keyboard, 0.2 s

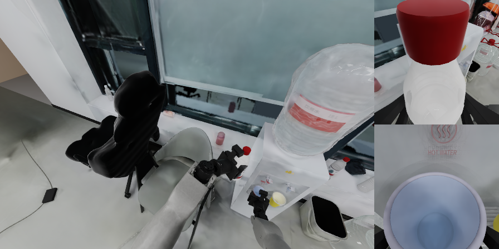R 473 1006 377, 37 42 83, 91 -1 -41, 68. L 238 562 350, 84 34 41, 44 0 -90, 58. Base. Camera 1477, 0 69 73, 100 0 0

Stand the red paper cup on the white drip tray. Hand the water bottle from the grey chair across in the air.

R> z12 L> x11
